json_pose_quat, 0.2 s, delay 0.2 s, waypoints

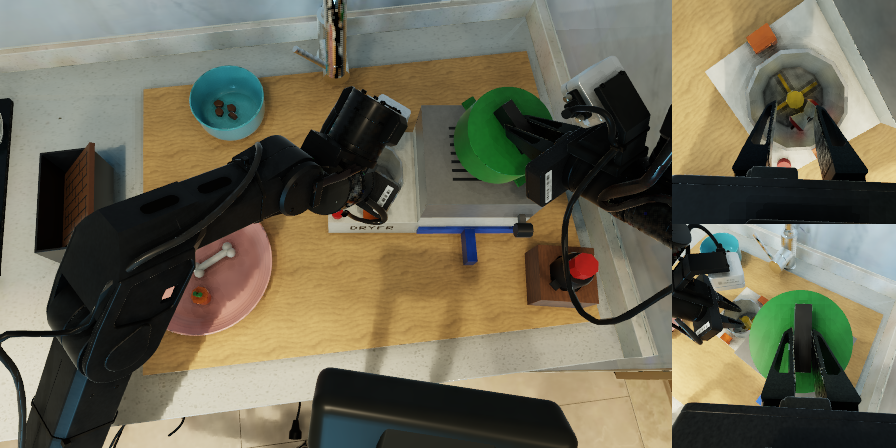R 481 -120 238, 64 57 -52, 67 -75 1, 14. L 469 38 88, 46 -23 -86, -45 -89 0, 30. Camera 208 44 702, 30 4 -95, 13 -99 0
{"right": {"position": [0.481, -0.120, 0.238], "rotation": [0.170, -0.812, -0.313, -0.462], "gripper": 0.014}, "left": {"position": [0.469, 0.038, 0.088], "rotation": [0.059, 0.938, -0.224, 0.257], "gripper": 0.030}}

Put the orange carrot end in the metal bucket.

{"right": {"position": [0.482, -0.121, 0.238], "rotation": [0.170, -0.813, -0.313, -0.461], "gripper": 0.000}, "left": {"position": [0.458, 0.046, 0.118], "rotation": [0.058, 0.938, -0.225, 0.256], "gripper": 0.031}}
